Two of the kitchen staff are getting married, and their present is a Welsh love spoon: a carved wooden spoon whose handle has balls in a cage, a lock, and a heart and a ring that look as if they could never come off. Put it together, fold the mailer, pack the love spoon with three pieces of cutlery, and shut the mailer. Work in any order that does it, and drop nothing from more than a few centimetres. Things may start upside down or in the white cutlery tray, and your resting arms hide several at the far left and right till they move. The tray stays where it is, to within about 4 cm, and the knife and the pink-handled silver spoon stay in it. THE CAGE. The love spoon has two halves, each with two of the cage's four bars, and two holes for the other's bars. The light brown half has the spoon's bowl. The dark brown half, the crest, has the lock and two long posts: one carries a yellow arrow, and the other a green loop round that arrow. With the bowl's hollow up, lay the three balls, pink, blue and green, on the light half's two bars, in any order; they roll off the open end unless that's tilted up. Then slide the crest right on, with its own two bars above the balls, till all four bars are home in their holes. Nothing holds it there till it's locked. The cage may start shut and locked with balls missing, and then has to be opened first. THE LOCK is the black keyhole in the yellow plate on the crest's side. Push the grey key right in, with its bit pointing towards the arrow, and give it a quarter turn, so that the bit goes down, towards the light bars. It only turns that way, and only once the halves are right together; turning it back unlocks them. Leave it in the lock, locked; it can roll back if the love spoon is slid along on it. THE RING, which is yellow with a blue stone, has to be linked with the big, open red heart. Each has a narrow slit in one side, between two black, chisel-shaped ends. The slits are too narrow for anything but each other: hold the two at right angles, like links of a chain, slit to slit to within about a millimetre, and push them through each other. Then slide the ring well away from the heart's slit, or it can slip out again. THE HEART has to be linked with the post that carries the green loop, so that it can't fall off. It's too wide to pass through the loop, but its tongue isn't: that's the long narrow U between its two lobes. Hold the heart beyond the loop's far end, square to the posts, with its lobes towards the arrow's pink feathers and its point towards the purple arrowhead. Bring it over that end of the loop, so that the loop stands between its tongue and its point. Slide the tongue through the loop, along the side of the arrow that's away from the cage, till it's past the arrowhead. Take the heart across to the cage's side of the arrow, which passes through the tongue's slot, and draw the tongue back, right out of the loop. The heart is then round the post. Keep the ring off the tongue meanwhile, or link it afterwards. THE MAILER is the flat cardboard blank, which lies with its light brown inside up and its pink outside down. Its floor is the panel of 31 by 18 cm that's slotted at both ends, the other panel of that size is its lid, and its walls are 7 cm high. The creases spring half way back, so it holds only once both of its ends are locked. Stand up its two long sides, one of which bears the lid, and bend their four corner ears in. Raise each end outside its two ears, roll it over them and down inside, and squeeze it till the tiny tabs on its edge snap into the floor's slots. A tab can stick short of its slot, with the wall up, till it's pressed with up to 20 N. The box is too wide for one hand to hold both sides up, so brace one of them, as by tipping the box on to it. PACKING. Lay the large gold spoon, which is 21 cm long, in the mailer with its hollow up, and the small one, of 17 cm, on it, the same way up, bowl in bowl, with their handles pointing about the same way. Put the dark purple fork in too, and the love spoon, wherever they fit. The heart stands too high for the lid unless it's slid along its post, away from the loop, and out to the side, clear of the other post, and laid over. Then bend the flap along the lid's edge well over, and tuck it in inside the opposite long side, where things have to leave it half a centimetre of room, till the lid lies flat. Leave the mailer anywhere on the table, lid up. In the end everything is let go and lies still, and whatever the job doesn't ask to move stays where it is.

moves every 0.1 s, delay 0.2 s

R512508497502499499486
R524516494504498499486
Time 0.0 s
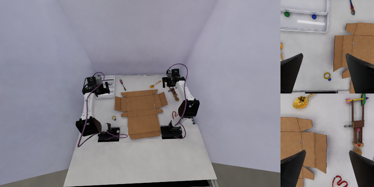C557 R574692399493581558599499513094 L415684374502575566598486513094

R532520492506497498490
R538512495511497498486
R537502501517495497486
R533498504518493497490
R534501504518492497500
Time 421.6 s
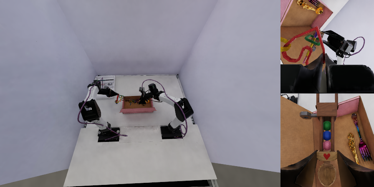C557 R497704357409542493507531595040 L448688369579556525527431567004

R499498501 L500496501
R499498501 L500496501
L500496501
L500496501
L500496501
L500496501
L500497501
L500497500
L500498500
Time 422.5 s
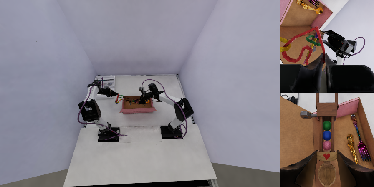C557 R497704358409541493506530595040 L448688369579556526527431567004

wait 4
R499499497497500501490 L504498499499500499497
R499498496494500501490 L507498498497501499497
R499497494492501501490 L509499498496501499497
R499497494491501501490 L511499498496501499497
R499496493491501501490 L510500498495500499497
R499496493490501501490 L510500498495500498497
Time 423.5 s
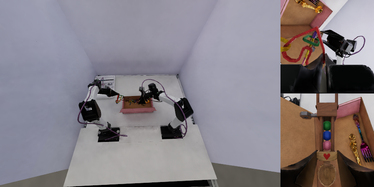C557 R497703357409540491506534594040 L450687369579556524527432568004

R499497494492501501490 L508501498496500499497
R500498496494501501490 L505501498497500499497
R500499497496500500490 L503501498
R500499498 L501502499
L501502499
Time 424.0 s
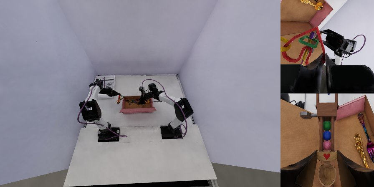C557 R496702355408539489507542591040 L453687369580556522526434571004

L501502499
R501501498 L501502499
R501502498 L501502499
R501501498 L501502499
R501501498 L501502499
R501501498 L501502499
R501501498 L501502499
R501501498 L501502499
R501501499 L501502499
R501501498
R501501499
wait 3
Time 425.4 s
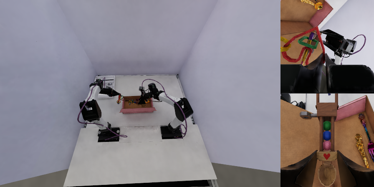C557 R496702355408538488506543590040 L453687369580556521526435571004

hold
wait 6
L498501501499499501497
L496502502498497502497
L496502502498497502497
L496502502498498502497
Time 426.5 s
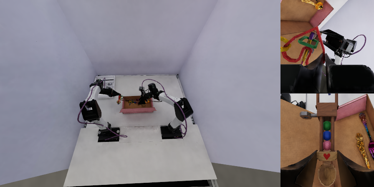C557 R496702355409539488506543590040 L453687368580556521526435572004

L496502501
L496502501
L496502501
L497502501
L497502501
L497502500
L497502501
L497501501
L497501500
L498501500
L497501500
L498501500
L497501500
L497501500
L497501501
L498501500
L498501500
L498501500
L497501501
L497501501
L498501500
L498501500
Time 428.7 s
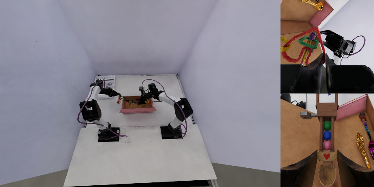C557 R496702355409539488506543590040 L453688369580556521525436573004

L498500500
R500500501505498501490
R500501503509496501490
R500502504513495501490
R500502505516494502490
R500501504513495501490
R500501503509496501490
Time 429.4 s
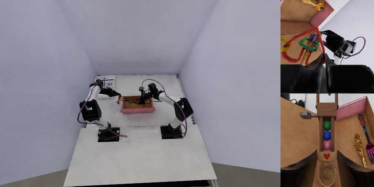C557 R496702355409539488504538592040 L453688369580557521526437573004

R500501502506498501490 L499499501
R500500501504499500490 L499499502
R500500501503499500490 L499499502
L499499502
L499498502
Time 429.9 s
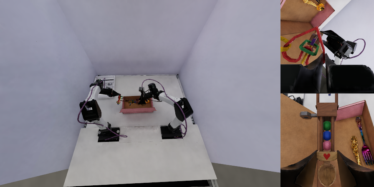C557 R496703356409539488501532595040 L453688368579557521526437573004

L499498502
L499498502
L499498502
L499498502
L499499502
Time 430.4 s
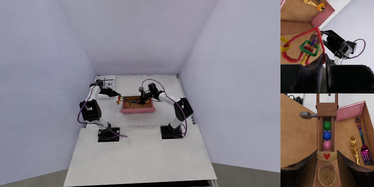C557 R496703356409539488500530595040 L453688368579558521526438574004

L499499502
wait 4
L499500505503499500497
R499499501 L499500509505499500497
R499499502 L499500511506499501497
R499498502500501501490 L498500513507498501497
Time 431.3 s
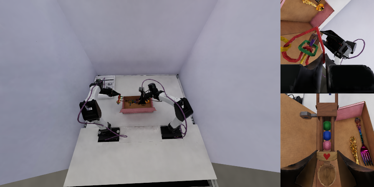C557 R496703356409539488500530596040 L453688369579557521526437573004

L498499513507498501497
R499501501 L498499514507498501497
R499500501 L498499514507498501497
L498498514507498501497
L499499512506498500497
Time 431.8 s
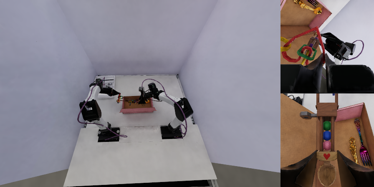C557 R496702356408538488500529596040 L452688372578557525526434570004

L499499509505499500497
L499499507504499500497
L500500505503499500497
L500500505
L500500504
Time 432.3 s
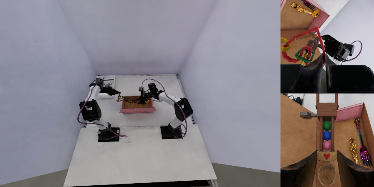C557 R496702356408538488500530596040 L452687374578556528525431568004

L500500504
R500502500 L500500503
R501503499 L500500503
R501503499 L500500503
R501503499 L500500503
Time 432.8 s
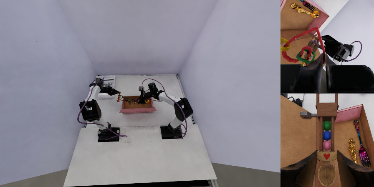C557 R495701357408537489500529596040 L452687374578556529525431568004

R501503499 L500500503
R501503499 L500500502
R501503499
R501503499
R501503499
R501503499
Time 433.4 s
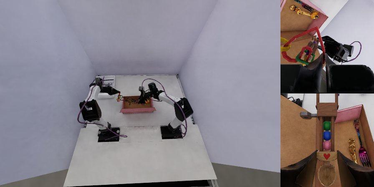C557 R495701357408537489500529596040 L452687375577556530525430567004

R501503499
R501502499
hold
L501501498
hold
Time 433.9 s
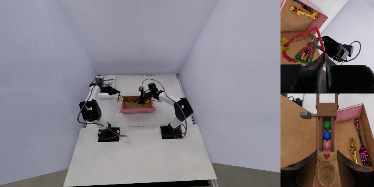C557 R496702357408538489500529596040 L452687375577556530525430566004

hold
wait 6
L505501500499501501497
L509503500498502502497
L513504499498502503497
L513504500498502503497
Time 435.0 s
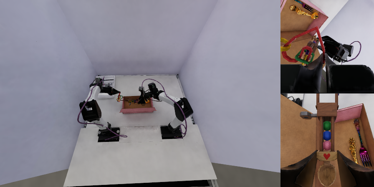C557 R496702357408538489500529596040 L452687375577556530525430567004

L512505500498502503497
L510505500498501503497
L510505501498501504497
L510505501498501504497
L509505500498501504497
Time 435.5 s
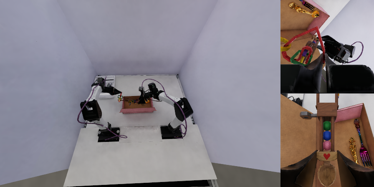C557 R496702357408538488500530595040 L456688375577558527527432568004

L505504501499500503497
L502503502
L501503502
L501502501
L501502501
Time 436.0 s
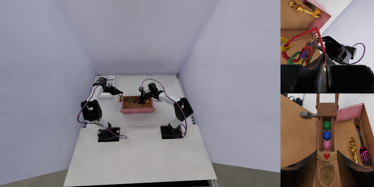C557 R496702357408538488500530595040 L458689374576559526529434569004

L501502501
L501502501
L502502501
L501502501
L502502501
L502502500
L502502500
L501501500
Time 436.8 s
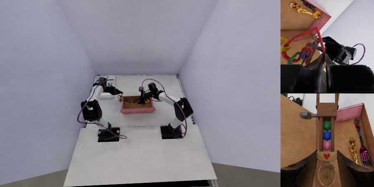C557 R496702357408538488500530595040 L458689375576560526529434569004

hold
hold
L501501500
L501502500
hold
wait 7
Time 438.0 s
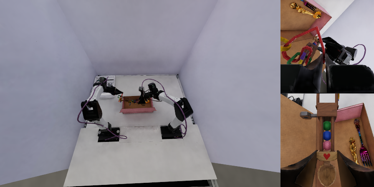C557 R496702357408538488500530595040 L458689375575560526529434569004

hold
R498499499498501501490
R497497498496501501490
R498497499496501501490
R498497499
R498497499
R498497499
R498497500
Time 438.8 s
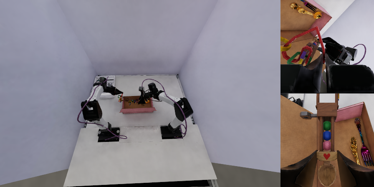C557 R496702356408538488501532595040 L458689375575561526530434569004

R498497500
R498497500
R498497500
R498497500
R498497500
R498497500
R498498500
R498498500
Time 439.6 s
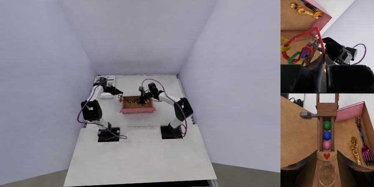C557 R496702356408538488502533594040 L458689375575561526530434569004

R498498500
R499499499
hold
hold
hold
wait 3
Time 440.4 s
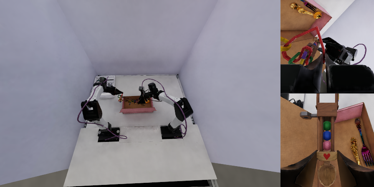C557 R495701356408537489502533594040 L458689375575561526530434569004

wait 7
R500501502501501499490 L501500498500501500497
R500502504501502498490 L502501497500502500497
R501504505502503498490 L502501495500503501497
R501505507502504497490 L503501494500504501497
R502506509503505496490 L502502493500504501497
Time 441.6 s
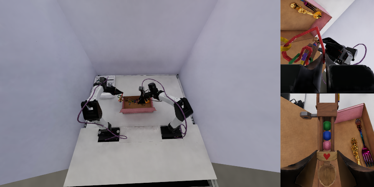C557 R495701356408537488501533594040 L458689375575561525530434569004

R503507510503506495490 L502502492500504501497
R503508512503507495490 L503502491499504501497
R504508512503507495490 L503502491499504501497
R503506510503506495490 L502502492498503501497
R503506509502505496490 L501501493
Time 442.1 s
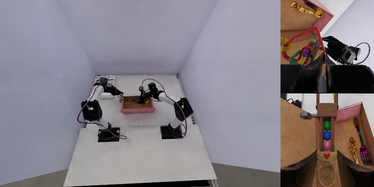C557 R495702357408538491504532595040 L459690373576561524533433566004

R502505507502504497490 L500501494
R502504506502504497490 L500501495
R502504506502504497490 L500500495
R502504506502504497490 L500501496
R502504506501503497490 L500500496
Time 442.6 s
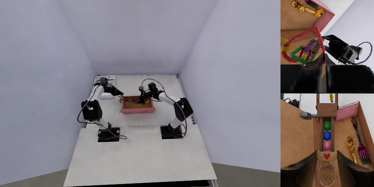C557 R496702358408540492506531595040 L460690373576561523534433566004

R502504505501503497490 L500500497
R502503505501503498490 L500500497
R502503504501502498490 L500500497
R501503504 L500500497
R501503504 L500500497
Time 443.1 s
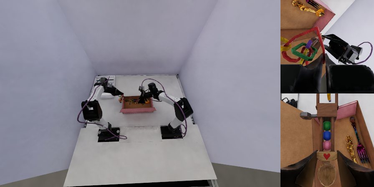C557 R496703359409540494507530595040 L460690372576561522534434566004

R501503504 L499500498
R501503504
R501502504
R501502503
R501502502
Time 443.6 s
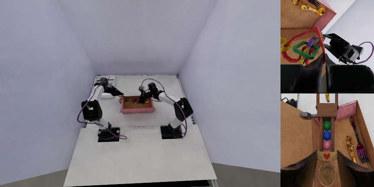C557 R496703359409541494508530595040 L460690371576562521535434567004

R501501502
R501501501
hold
hold
hold
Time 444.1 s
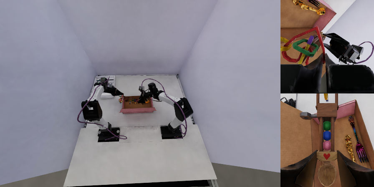C557 R496703359409541495508530595040 L460690371576562521535434567004

hold
hold
hold
hold
hold
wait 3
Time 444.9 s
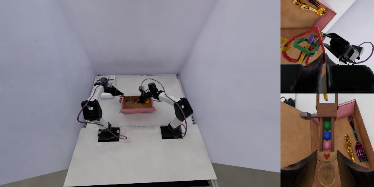C557 R496703360409542496509529595040 L460690371576562521535435567004

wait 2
R498500499498500500490 L505502498500502501497
R497499496497501500490 L508503496500503502497
R497499497497501500490 L508503496500503502497
R496499495496501500490 L509503495500503502497
R496499495495501500490 L508504496500503503497
R496499494495501500490 L508504496500503503497
R496499494495501500490 L509504495500503503497
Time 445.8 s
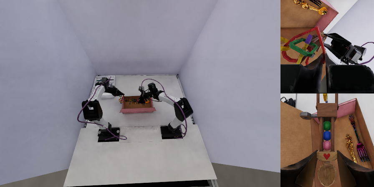C557 R496704359410542495509531595040 L462691371575563518538435566004

R495499494495501500490 L509504495500503503497
R495499494495501500490 L508504495500503503497
R496499495495501500490 L506503496500502502497
R498499497496501500490 L503502498
R498499499 L502501499
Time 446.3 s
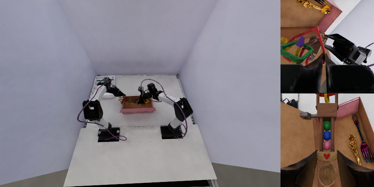C557 R495704357410542494510535593040 L465692369574566515543437564004

R498499499
R498498499
R498498499
R498498499
R498498500
R498498500
R498498500
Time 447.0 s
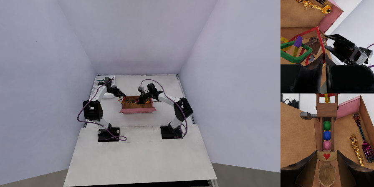C557 R495704357410543493510537592040 L465693369573567515544437564004

R498498500
R498498500
R498499500
hold
hold
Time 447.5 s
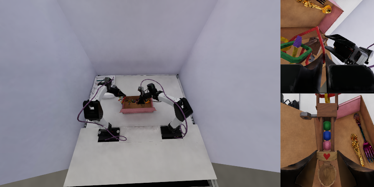C557 R495703356410543493511538592040 L466693369573567514545437564004

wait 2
R499499500499500500490 L501499498503503499497
R498499498497501500490 L502497496506506498497
R498499497495501500490 L503496495509509497497
R498500495494502500490 L503495494511512495497
R498500495493502500490 L504493493513513494497
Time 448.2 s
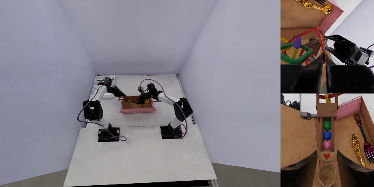C557 R494703356410542493511539591040 L466693369573567515545436562004

R498500495493502500490 L505492493513513493497
R498500495493502500490 L505492493513513493497
R498499495493502500490 L504492493513513493497
R499500496495501500490 L504493494511510494497
R499500497497501500490 L503494495508508495497
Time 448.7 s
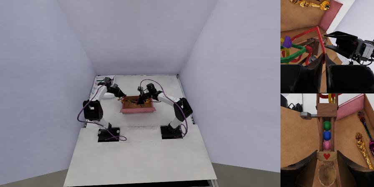C557 R493703355410542492514546588040 L466691367577562514549428549004

L502495496505505496497
L502496496503504497497
L502496497502503497497
L502496497502503497497
L502496497502503497497
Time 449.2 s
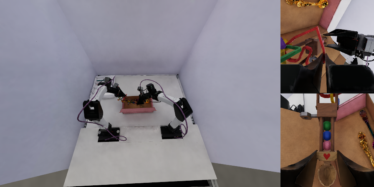C557 R493703354410542491515549586040 L467691367579560513551424541004

L502496497502503497497
L502496497502503497497
L502496497502502497497
L502496497501502497497
L502496497501502497497
L502496497501502497497
L502496497501502497497
L502496497501502497497
L502497497501502497497
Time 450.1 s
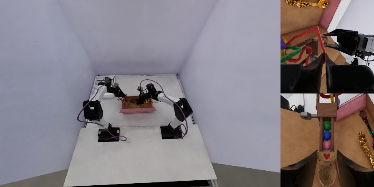C557 R493702354410542492515549586040 L467691367579560513551424541004

R501502499 L501498497
L500499498
L500499498
hold
hold
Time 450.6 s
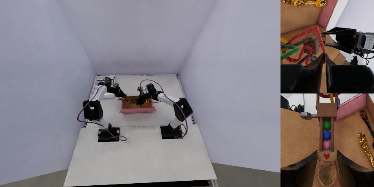C557 R493703354410542492515549586040 L467690367581558513549422539004

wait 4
R497501497500499499490 L499502499500500502497
R495502495 L499504499500500503497
R495502495501499499490 L499504499
R494502495501499498490 L499506499500500504497
R495503496 L499507499500500505497
R495503497502500498490 L498508499500500506497
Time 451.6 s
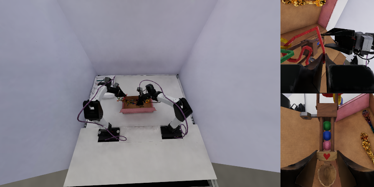C557 R492703352410543490513549586040 L468690366581557513549422538004

R495503496502500498490 L497509500500499507497
R494503496502500498490 L497510500500499507497
R495503496501500498490 L497510500500499507497
R496501498 L497509500500499506497
L497507500500499506497
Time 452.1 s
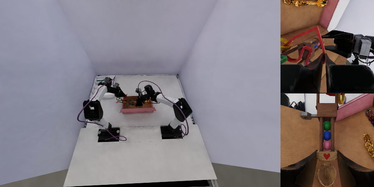C557 R490704350411544489513547587040 L468691366580559512551423538004

R500500502 L497507500499499505497
R500500502 L497506500499499505497
L497505500500499504497
L497505500500499504497
L498505500500499504497
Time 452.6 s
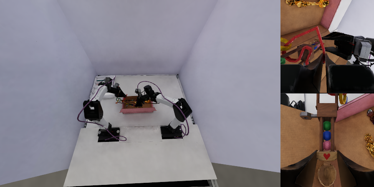C557 R489704349411545489513547587040 L468691366579560512552424538004

L498505500499499504497
L498505500500499504497
L498505500500499504497
L498505500500499504497
L498505500500499504497
L498505500500499504497
L498505500499499504497
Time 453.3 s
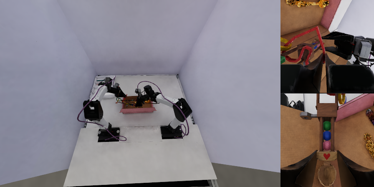C557 R489705349412545490514546588040 L468691366579561512553424538004

L498503501
L498502501
hold
hold
hold
